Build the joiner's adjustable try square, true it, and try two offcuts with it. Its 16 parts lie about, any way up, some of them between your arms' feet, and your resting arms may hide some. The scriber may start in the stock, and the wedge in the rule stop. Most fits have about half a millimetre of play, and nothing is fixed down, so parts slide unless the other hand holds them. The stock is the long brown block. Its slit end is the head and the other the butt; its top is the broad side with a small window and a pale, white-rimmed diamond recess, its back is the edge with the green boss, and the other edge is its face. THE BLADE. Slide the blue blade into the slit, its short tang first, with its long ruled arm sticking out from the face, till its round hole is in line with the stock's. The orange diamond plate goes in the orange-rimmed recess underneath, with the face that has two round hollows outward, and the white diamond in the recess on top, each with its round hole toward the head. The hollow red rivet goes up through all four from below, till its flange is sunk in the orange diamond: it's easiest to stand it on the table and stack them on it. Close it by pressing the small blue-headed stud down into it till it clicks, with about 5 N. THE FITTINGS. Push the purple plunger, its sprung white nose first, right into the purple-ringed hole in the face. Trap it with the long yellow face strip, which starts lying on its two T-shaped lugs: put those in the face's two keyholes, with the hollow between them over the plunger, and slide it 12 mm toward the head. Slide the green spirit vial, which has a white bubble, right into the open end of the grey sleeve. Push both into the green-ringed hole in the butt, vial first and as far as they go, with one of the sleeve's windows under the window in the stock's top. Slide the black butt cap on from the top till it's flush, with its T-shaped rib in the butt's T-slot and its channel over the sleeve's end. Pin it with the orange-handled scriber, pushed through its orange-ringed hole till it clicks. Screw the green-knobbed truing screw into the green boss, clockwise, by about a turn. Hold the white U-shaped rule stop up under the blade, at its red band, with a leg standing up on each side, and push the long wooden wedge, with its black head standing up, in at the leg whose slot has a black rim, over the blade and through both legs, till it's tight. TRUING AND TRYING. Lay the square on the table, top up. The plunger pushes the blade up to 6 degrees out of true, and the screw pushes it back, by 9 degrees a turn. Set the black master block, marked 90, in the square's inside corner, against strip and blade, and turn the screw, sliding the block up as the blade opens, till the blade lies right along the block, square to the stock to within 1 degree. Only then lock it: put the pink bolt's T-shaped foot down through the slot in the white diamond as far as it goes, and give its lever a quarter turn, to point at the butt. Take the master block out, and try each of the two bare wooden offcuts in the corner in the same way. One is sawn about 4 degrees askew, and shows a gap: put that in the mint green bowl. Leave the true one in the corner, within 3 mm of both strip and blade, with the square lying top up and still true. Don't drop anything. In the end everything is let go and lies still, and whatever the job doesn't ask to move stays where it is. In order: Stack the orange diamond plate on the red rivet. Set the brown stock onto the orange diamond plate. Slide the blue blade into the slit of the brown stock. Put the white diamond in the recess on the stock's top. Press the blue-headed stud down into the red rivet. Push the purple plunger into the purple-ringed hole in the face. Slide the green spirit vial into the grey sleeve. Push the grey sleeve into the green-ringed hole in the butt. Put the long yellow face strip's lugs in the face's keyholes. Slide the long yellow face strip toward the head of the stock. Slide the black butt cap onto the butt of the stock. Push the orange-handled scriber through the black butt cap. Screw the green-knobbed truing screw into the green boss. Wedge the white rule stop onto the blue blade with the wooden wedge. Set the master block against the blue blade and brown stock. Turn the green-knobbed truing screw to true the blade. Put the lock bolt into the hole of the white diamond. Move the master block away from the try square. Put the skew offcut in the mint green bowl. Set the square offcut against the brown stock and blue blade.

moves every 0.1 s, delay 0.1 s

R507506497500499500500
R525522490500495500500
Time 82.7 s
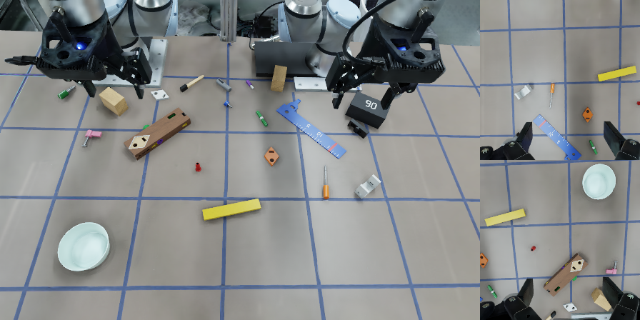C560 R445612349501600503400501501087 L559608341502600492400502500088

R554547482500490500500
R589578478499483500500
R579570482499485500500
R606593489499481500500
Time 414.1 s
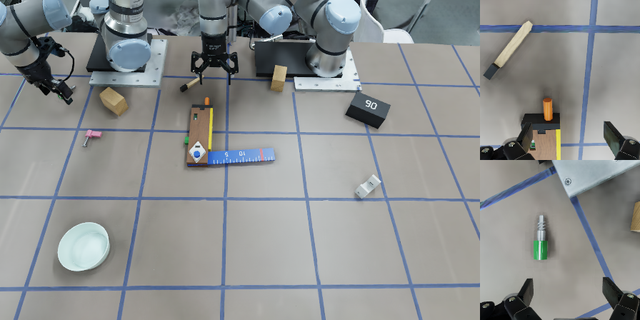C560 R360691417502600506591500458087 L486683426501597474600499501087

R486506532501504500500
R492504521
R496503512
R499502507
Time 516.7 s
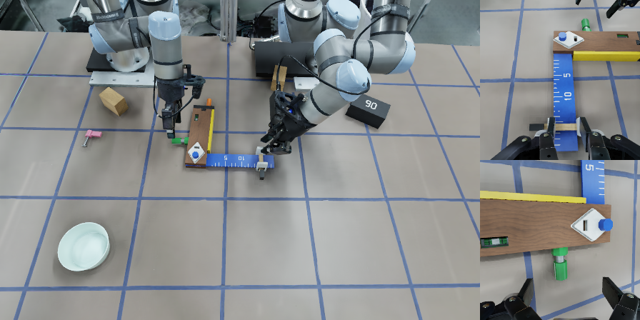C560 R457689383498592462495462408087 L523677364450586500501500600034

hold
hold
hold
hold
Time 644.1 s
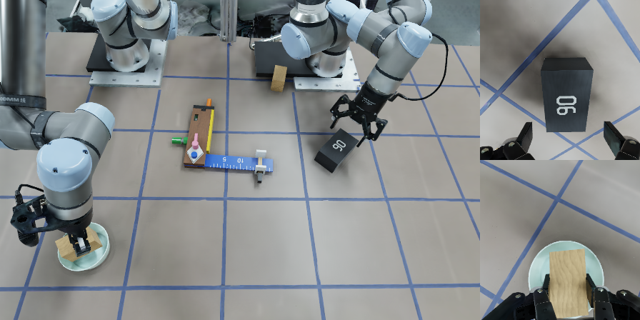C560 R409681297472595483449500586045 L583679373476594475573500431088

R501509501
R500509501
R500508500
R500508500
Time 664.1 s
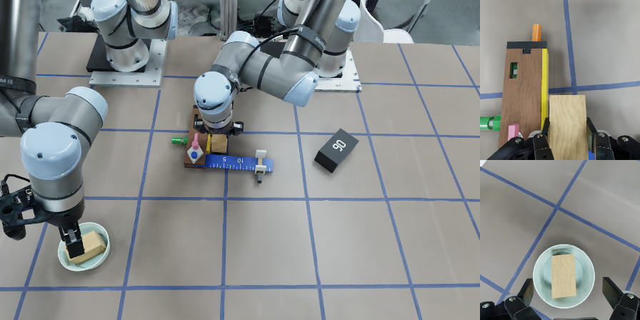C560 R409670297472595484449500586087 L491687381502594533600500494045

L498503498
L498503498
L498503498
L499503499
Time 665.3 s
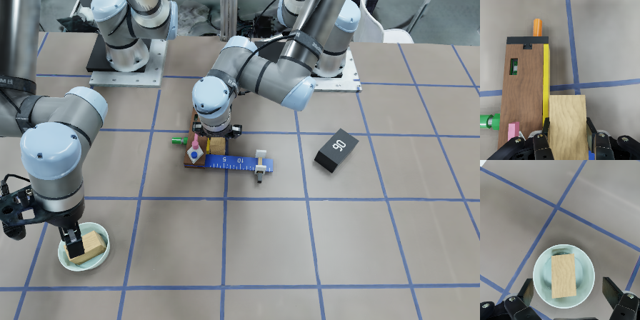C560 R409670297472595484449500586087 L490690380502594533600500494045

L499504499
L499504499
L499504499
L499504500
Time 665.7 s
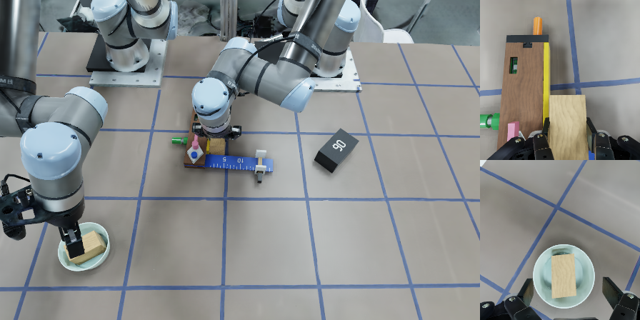C560 R409670297472595484449500586087 L490691380502594533600500494045

L499504500
L499503500
L500503500
L500502500
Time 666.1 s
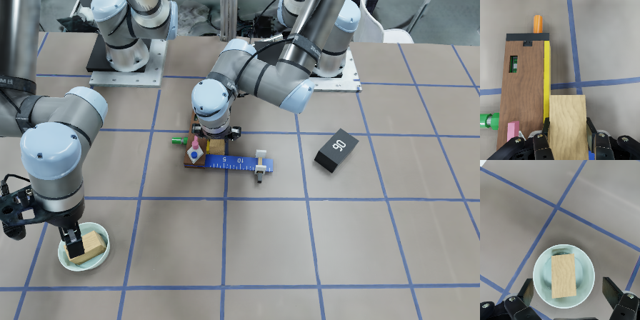C560 R409670297472595484449500586087 L490691379502594533600500494045

L500502500
L500502500
L500502500
L500502500
hold
L500500500
hold
L500499500
L501498500
L501498500
L500498499
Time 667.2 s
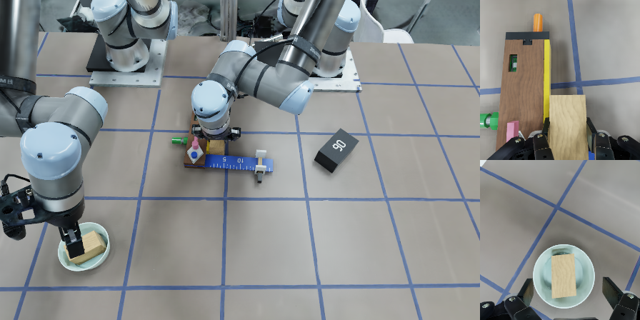C560 R409670297472595484449500586087 L490692379502594533600500494045

L500498499
L500498499
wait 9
L499501500
L499502500
L498503499
L498503499
L498503499
L498502500
L499502500
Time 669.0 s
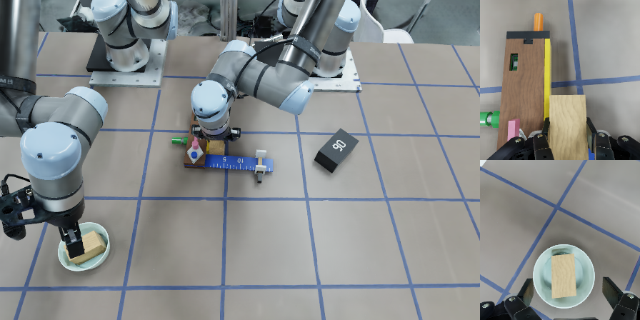C560 R409670297472595484449500586087 L490692379502594533600500494045

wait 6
L499500501
hold
hold
hold
hold
hold
L500500501500500500514
L500500501500500500514
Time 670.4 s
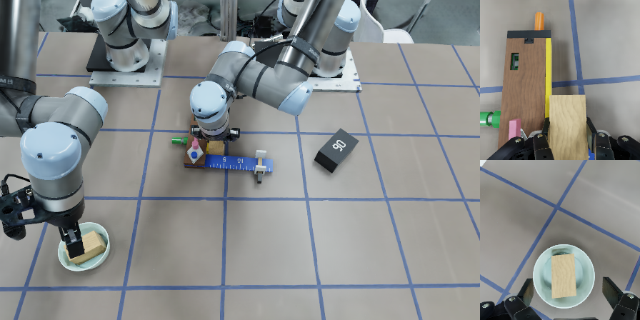C560 R409670297472595484449500586087 L489692379502594533600500494045

L500500501500500500514
L500500501500500500514
L500483501500500500510
L500465501
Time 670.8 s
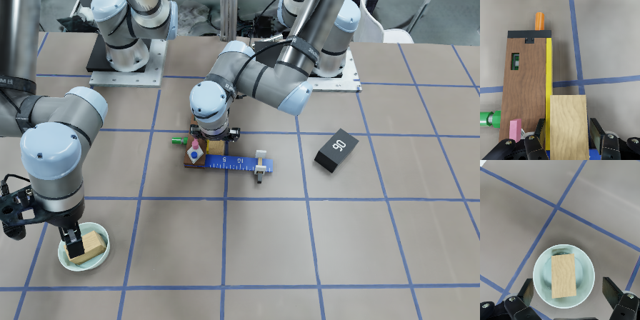C560 R409670297472595484449500586087 L489692379502594533600500494059

L500453500500500500529
L500445499500500501529
L500457499500500501529
L500470500500500500528
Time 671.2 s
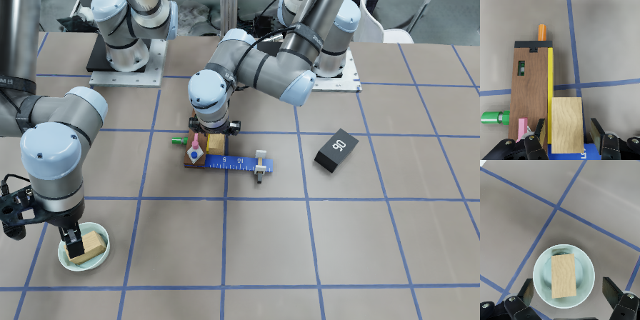C560 R409670297472595484449500586087 L489681379502594533600500494075

L500482499500500500513
L500490499
L500494499
L500496499
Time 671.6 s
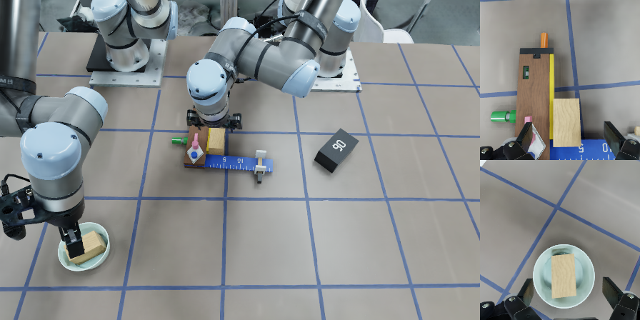C560 R409670297472595484449500586087 L489678379502594533600500494088

L501498499
L501499500
L501500500
hold
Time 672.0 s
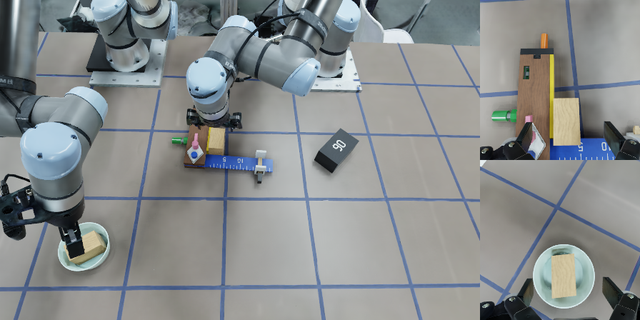C560 R409670297472595484449500586087 L489677379502594533600500494088

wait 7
L509496490500497500500
L535487465500490500500
L571476437500480500500
L605464416500472500500
L592469429499476500500
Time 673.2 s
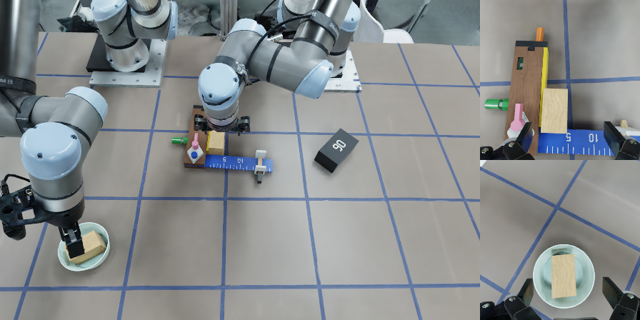C560 R409670297472595484449500586087 L497675372500594533600500502088

L600467433500475500500
L585472449500479500500
L563479464500485500500
L541486478500490500500
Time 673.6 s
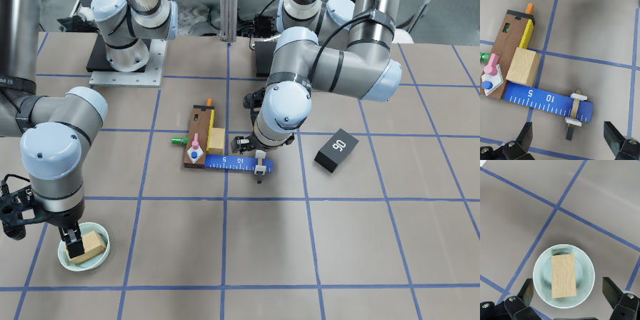C560 R409670297472595484449500586087 L520667355493594533597500522088

L522492488499495500500
L511495494
L505497497
L502498498
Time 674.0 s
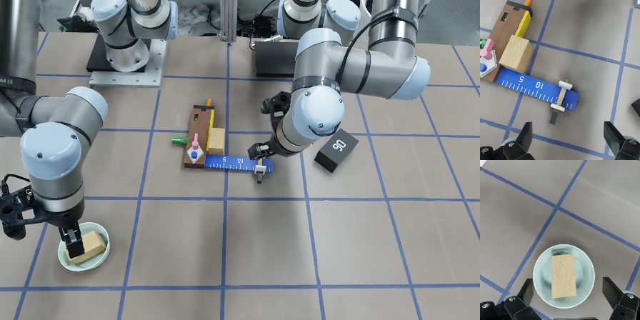C560 R409670297472595484449500586087 L527665351491594532596500528088

hold
hold
hold
hold
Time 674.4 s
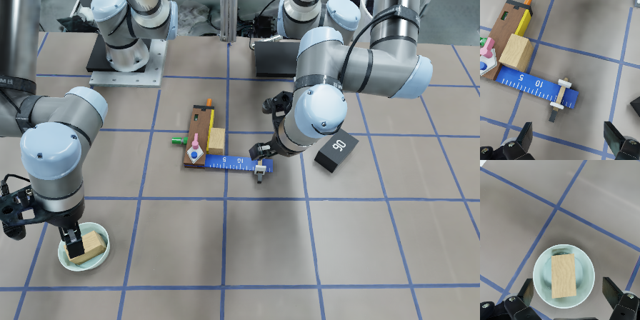C560 R409670297472595484449500586087 L528665350491595531596500529088

hold
hold
hold
hold
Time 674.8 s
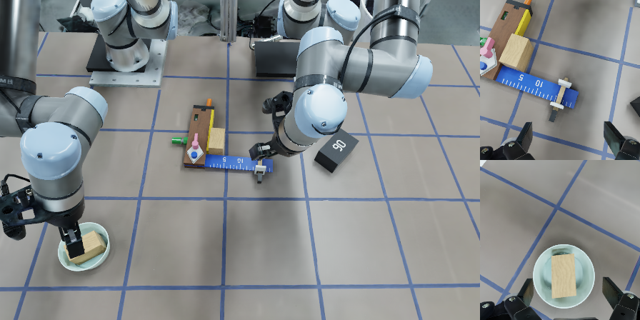C560 R409670297472595484449500586087 L528665350491595531596500528088

hold
hold
hold
hold
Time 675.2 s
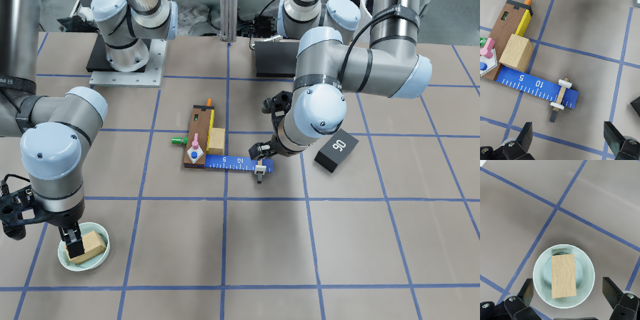C560 R409670297472595484449500586087 L527665350491595531596500528088

hold
hold
hold
hold
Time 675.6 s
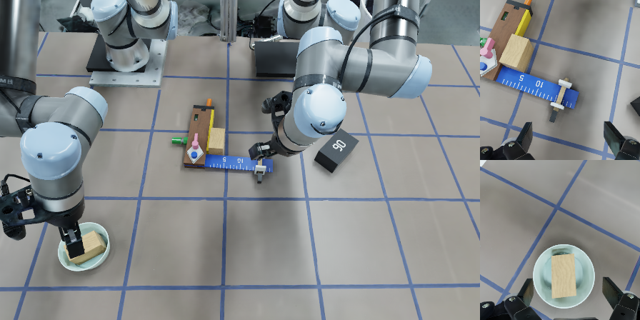C560 R409670297472595484449500586087 L527665350491595531596500528088

done
